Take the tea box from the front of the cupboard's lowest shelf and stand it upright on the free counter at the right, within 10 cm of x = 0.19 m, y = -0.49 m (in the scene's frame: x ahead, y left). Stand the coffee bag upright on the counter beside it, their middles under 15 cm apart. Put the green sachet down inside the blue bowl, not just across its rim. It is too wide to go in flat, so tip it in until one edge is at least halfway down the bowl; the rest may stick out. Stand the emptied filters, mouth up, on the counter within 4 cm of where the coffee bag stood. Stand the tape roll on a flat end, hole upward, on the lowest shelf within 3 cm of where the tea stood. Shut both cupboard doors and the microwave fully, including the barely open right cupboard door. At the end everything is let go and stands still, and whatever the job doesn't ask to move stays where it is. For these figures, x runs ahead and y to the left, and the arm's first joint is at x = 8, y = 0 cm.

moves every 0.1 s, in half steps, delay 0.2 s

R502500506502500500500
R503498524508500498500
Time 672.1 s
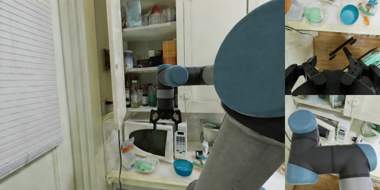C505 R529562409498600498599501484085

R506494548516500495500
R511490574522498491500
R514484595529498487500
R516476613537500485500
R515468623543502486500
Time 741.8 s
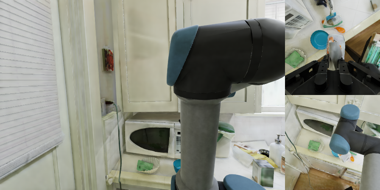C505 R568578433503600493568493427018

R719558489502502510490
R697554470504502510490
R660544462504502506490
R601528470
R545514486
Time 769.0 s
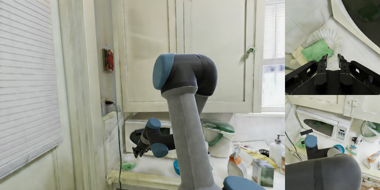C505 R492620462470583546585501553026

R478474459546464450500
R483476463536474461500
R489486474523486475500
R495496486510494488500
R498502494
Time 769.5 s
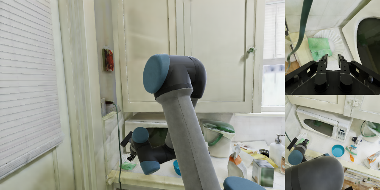C505 R487614454484571569557449565026

R500504498
hold
hold
R494508498504496492500
R484526491515486475500
R471546477530476451500
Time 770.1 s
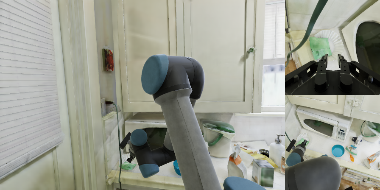C505 R486614453486569571553445564026

R466560459539470435500
R468562441541472432500
R479554435534476439500
R488536449524486459500
R495516476511494480500
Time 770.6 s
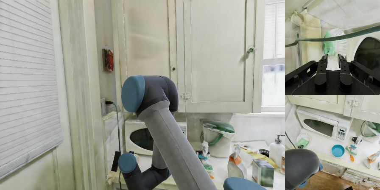C505 R481623446496555583518419555026

R496504494
hold
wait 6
R504506510500496500500
R505512520500492500500
R509516528500490500500
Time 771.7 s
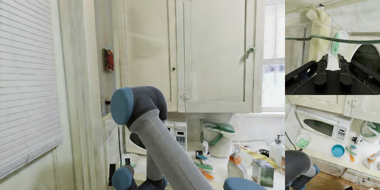C505 R480628440500547588499412547026

R507514524500494500500
R505510524
R501510524
R501506524
R501504522
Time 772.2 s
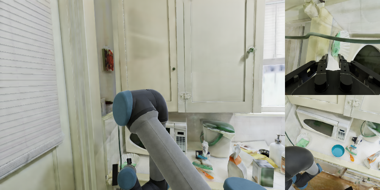C505 R481630445495547588497412547026

R501500522
R499500522
R499500514500500500474
R502500506500500500474
R504500502500500500477
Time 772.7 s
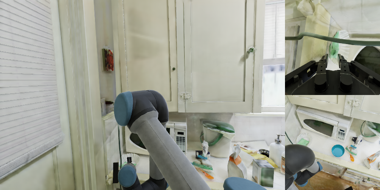C505 R480631449495547588497412547025

R502500502500500500491
R502500502500500500493
R502500500500500500494
R502502500500500500494
hold
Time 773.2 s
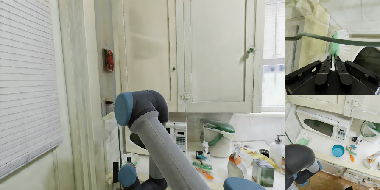C505 R480631450495547588497412547006

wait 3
R500488500
R500476500
R500466500
R500466500
R500464500
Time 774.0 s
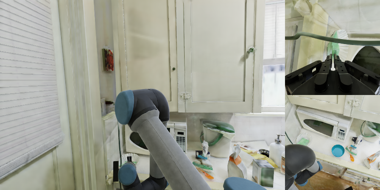C505 R480630450495547588497412547005

R500462500
R500470500
R500472500
R500470500
R500462500
